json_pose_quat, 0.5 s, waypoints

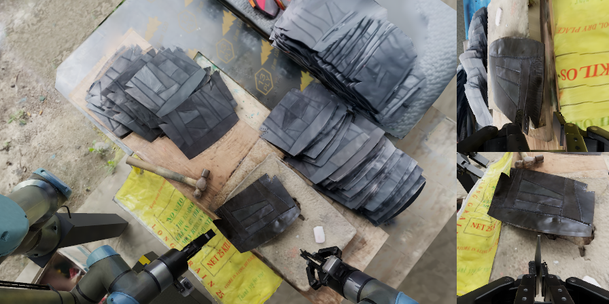R 407 -350 123, 0 55 -83, 99 -9 -6, 7. L 293 -79 85, 77 -27 -59, -57 14 -81, 38. Camera 377 -98 1136, 16 10 -98, 55 -84 0
{"right": {"position": [0.407, -0.350, 0.123], "rotation": [0.214, -0.715, -0.638, -0.191], "gripper": 0.007}, "left": {"position": [0.293, -0.079, 0.085], "rotation": [0.253, -0.536, 0.711, -0.378], "gripper": 0.038}}

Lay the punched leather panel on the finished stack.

{"right": {"position": [0.407, -0.349, 0.099], "rotation": [0.090, -0.745, -0.660, -0.034], "gripper": 0.000}, "left": {"position": [0.301, -0.083, 0.065], "rotation": [0.328, -0.449, 0.713, -0.427]}}
